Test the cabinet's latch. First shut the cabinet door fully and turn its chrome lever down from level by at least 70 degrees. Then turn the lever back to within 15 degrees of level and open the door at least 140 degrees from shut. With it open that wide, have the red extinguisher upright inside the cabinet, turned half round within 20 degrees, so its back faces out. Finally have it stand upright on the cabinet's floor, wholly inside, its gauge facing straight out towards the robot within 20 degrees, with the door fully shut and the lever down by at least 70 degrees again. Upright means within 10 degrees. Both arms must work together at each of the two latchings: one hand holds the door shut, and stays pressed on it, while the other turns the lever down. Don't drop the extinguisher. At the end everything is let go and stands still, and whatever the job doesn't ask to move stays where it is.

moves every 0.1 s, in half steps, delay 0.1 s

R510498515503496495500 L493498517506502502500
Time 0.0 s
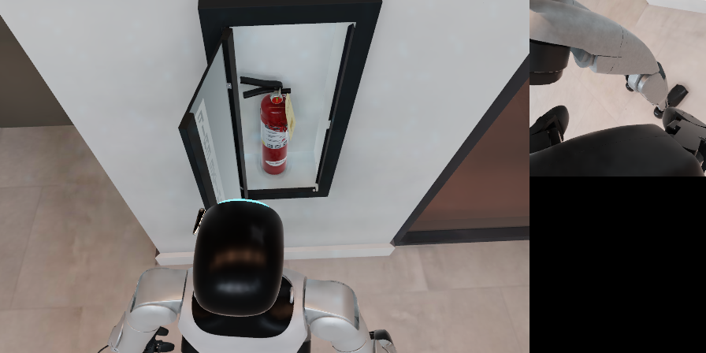C560 R555782291424565503557563553094e546705276 L433780297589544489465583544094e432706289

R520496532509492488500 L486496536511504505500
R536492557516488479494 L476488560520506510490
R547486571522484473494 L469482577526508511490
R557478590526480466490 L469472601534512513483
R560470601531478461492 L469466614538514514487
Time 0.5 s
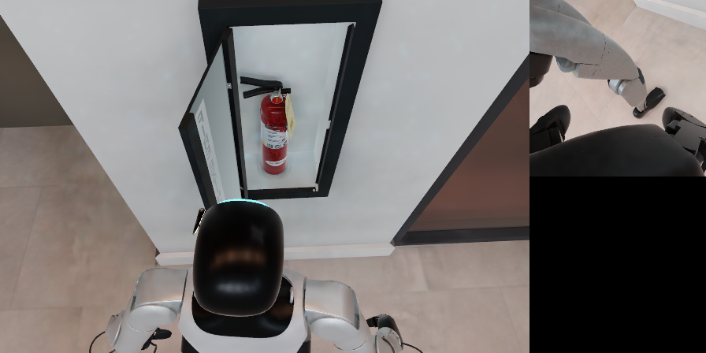C560 R561780301432574506560550562091e547705278 L430778307587549491464575555087e431706290

R557460613534478457488 L477454624544514514480
R551454617537480456491 L483448626546514512485
R544446622539480457488 L497438628547516511476
R540438621541480457491 L504430625545516508482
R535428617542480460489 L518418619544518506474
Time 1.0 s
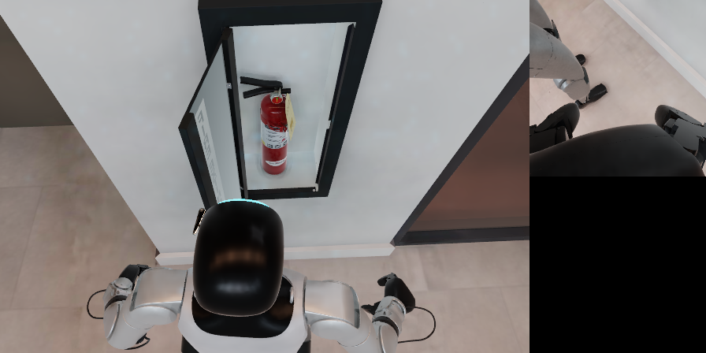C560 R572770328458589521558509581074e550704283 L427767335582558498467549580055e428704293

R531420616544480460492 L523410614545518504481
R523410614545480463489 L536402603546520500474
R518402610547482463491 L543396594545522495481
R509394606549482464489 L556390584543524493478
R501390604551482464492 L567388574541526493485
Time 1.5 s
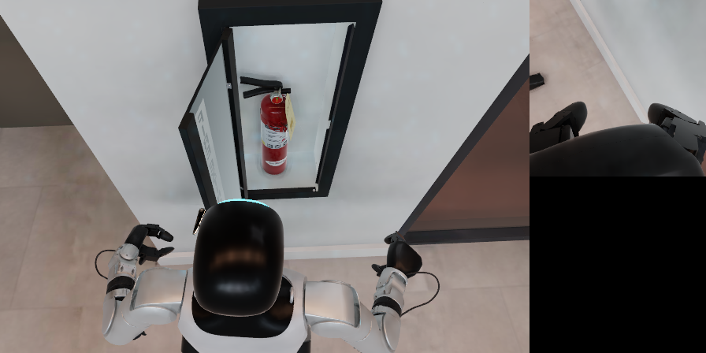C560 R576755348477588542546472584062e552704287 L435751353582557502479526594022e427703294

R494382598553482467491 L577384554538526490483
R487378594553482467493 L581382536536528489489
R481372584554480469491 L585380517533532486500
R477366577556480469493 L582380502529536483500
R473362563558482470493 L585400492523530485500
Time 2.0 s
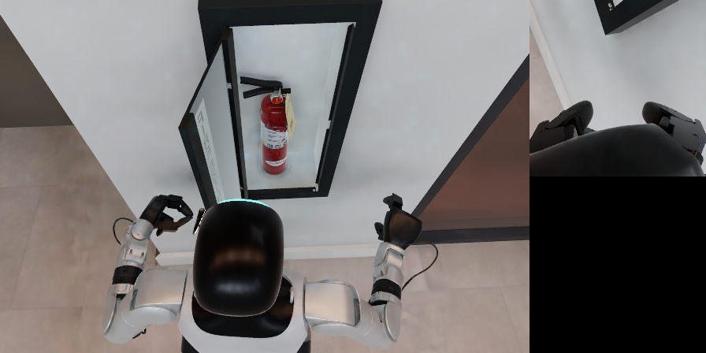C560 R573733366489571569525435572050e554703292 L452728360587548497501504600000e427703294

R467356553562484471495 L589422487518524488500
R462352542563482474500 L585450486512514493500
R458350534565482474500 L576470487509506496500
R456362525560482477500 L562484494509502505500
R456374519553482479500 L552492498510502509500
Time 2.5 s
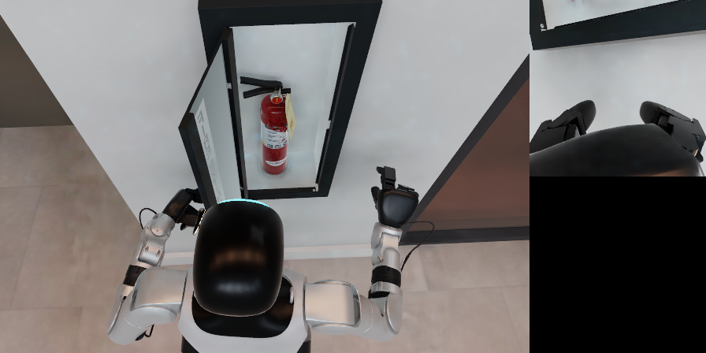C560 R565707376488540591502409541045e555702295 L469718357590542488514498599000e429705295

R462394510543486485500 L553490504513504514500
R467408506539488488500 L560486508512508516500
R481436503527492493500 L567484514514508518500
R491458502516496494500 L571484519515508521500
R498470499511500497500 L574484526517508523500
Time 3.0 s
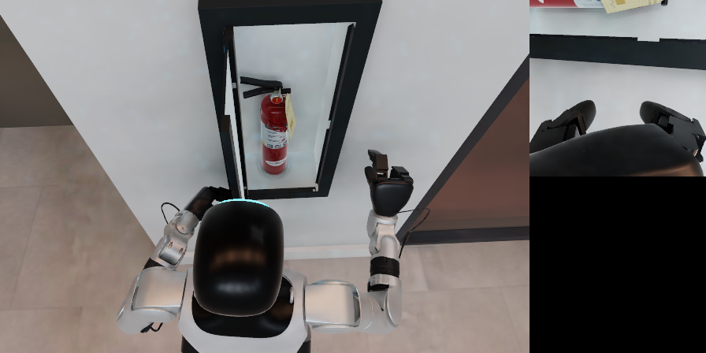C560 R558692377482520596492402519045e555701298 L482718357584552486519496598000e433707301

R500470500509500496500 L572484534517508523500
R502472501509500498500 L559486535513506520500
R502476501509500498500 L549488534512504516500
R501480502507500498500 L543486534510496509500
R499486502 L542486538507490504500
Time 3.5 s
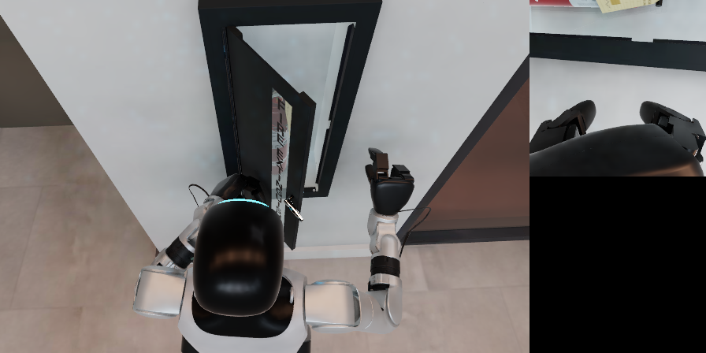C560 R558690377483517597491402516045e555701298 L496717363574565485526493596000e441707315

R500492500 L538484543506484502500
R500496500 L537484547506480502500
R492496506 L532484550508480500500
R484498514503500497500 L528484549508480500500
R471500523506500493500 L522484547508482500500
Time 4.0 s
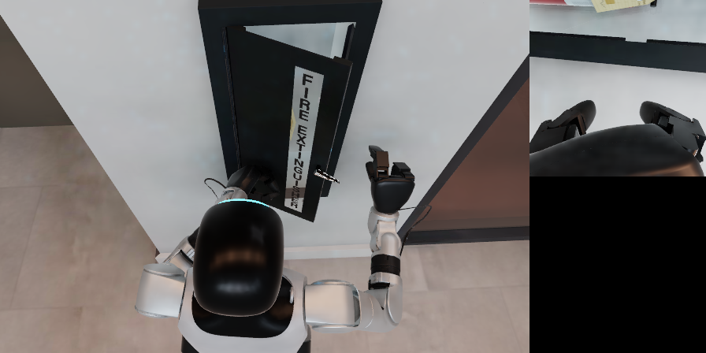C560 R558688378483515597490401513045e555701300 L505718371574567493515494599000e451706321

R462506527505500491500 L517482546508484500500
R456508534505500489495 L512480539508488500500
R451506536506500487495 L511478536509490498500
R453508535506500487495 L511476530509492498500
R458510532505502489500 L510476525509494496500
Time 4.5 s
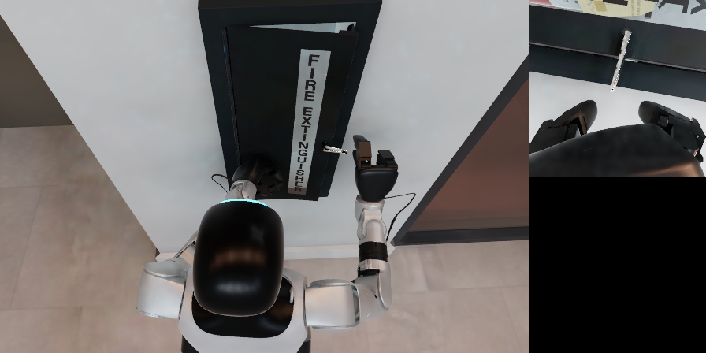C560 R549686385483509598482402506042e552701306 L507719378573568500505494600000e458704324

R466510526503500490500 L508476517509496496500
R470510521502500492500 L509474513509498496500
R480510511 L510472509511500497500
R486508507 L510472509511502497500
R491506502 L508470508511502497500
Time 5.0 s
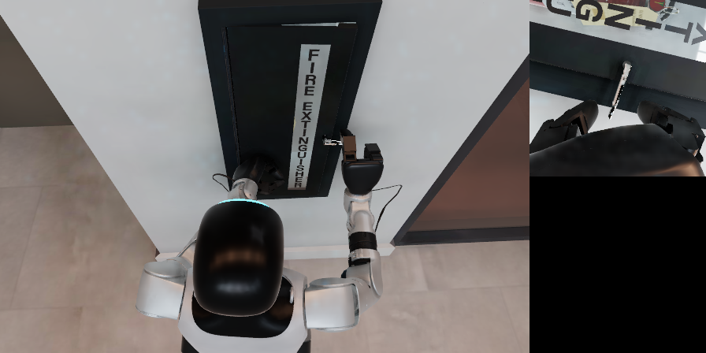C560 R544687389485507599477403503040e548701312 L507719380573568502502495600000e459704324

R491504502 L508472508509502496500
R491504502 L506476508509502498500
R491504502 L505482505506500500500
R493502502 L503488503
R496500501
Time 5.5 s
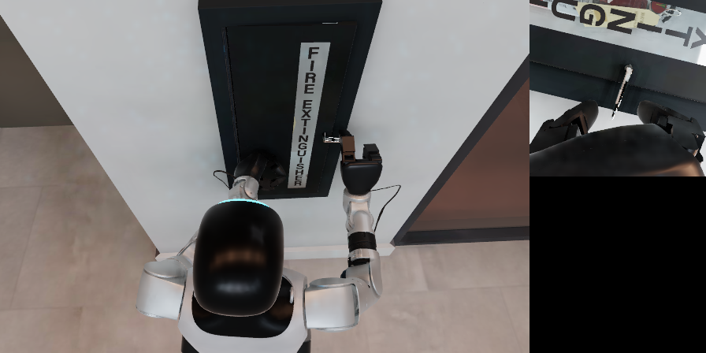C560 R543687389484507599477403503040e548701312 L508716381574567505503490599000e460703325

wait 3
R499500502
R498502506 L501502502
R497502510 L501502504
R499502510 L500502506
R500502508 L500502506
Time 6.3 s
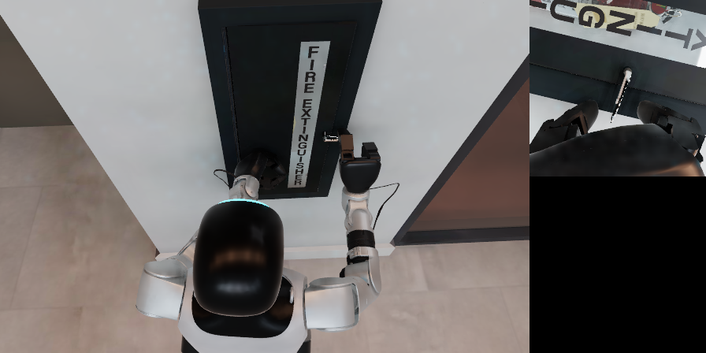C560 R543687390484507599477403503040e548701313 L509716381574568505502490599000e460703325

R500502508 L501500504
R499502510 L501500504
R499502510 L501500504
R500504508 L501500504
R498504508 L501502504
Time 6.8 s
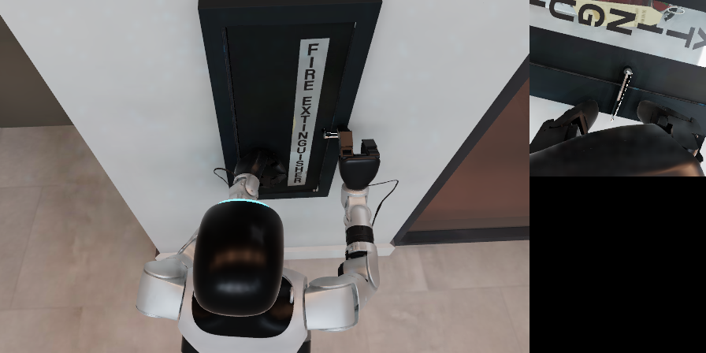C560 R543687392485507599477403503040e547700315 L508716382573568505502490599000e460702326

R497502510 L503502505
R497502510 L503500505
R498502508 L501500504
R496502507 L501500502
R496502507
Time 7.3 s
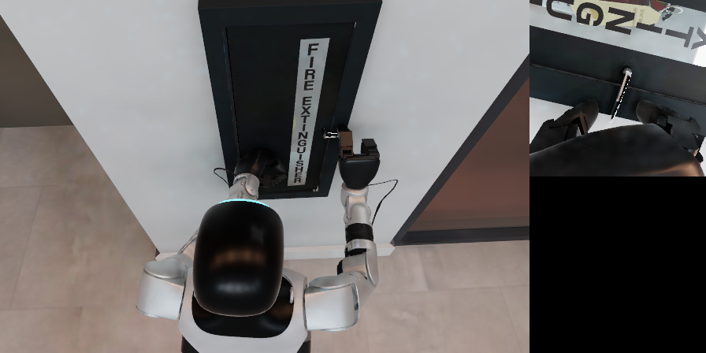C560 R543687393484504599477403501039e547699316 L509716382574567505502490599000e460702326

R496502507 L502500501
R496502507
R496502507
R496502507
R496502507
R496502507
R496502507 L502502501
R496502507 L502502501
R496502507 L502500499
R495502505496500501481
R495502503496500501481
R495504505494498500468
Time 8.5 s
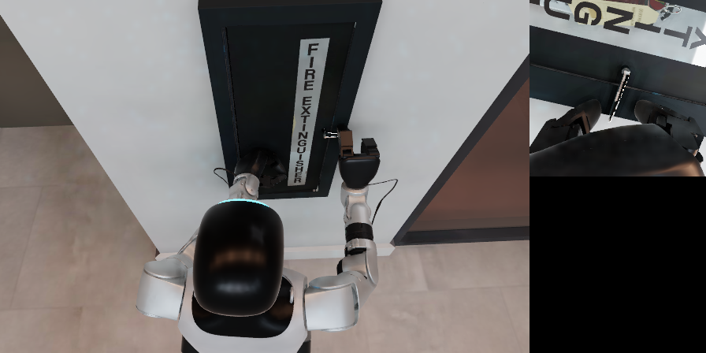C560 R543687393485504599477403500031e547699317 L509716382574567505502490599000e460702326

R499508504494500500476 L502502501
R499506502496500499487
hold
R498514499497498510500 L501500502
R496524499496498522500
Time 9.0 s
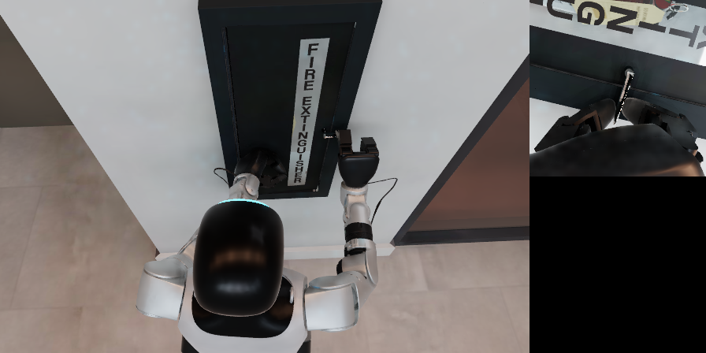C560 R543688394486507599477403504007e546700317 L509716382574567505502490599000e460702326

R492540500492498537498
R485554500486496544498
R480558499482496553498
R472562497479492556498 L502502501
R462560496475490562498
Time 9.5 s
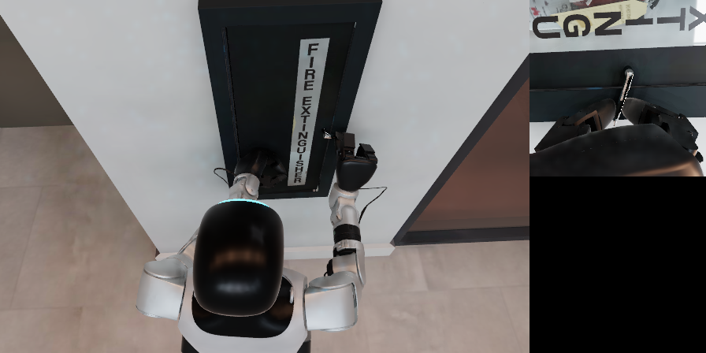C560 R542691394485502599509400503006e540702317 L509716382574567505502490599000e460702326

R452560495473486563498
R443552497475482562498
R438542498478480560497 L502500501
R436534497479480554497 L502500499
R432526498480478551497
